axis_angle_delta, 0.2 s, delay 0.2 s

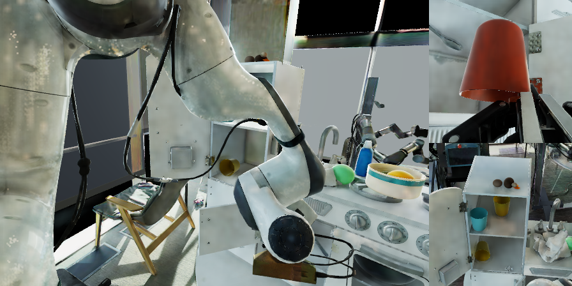R 512 -253 -116, 83 22 -52, -29 96 -5, 7. Camera -79 -351 282, 86 45 -24, 48 -88 4

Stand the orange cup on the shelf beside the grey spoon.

position: 8.2 -1.6 -5.5; rotation: 0.05 0.99 0.15 0.4; gripper: 0.0
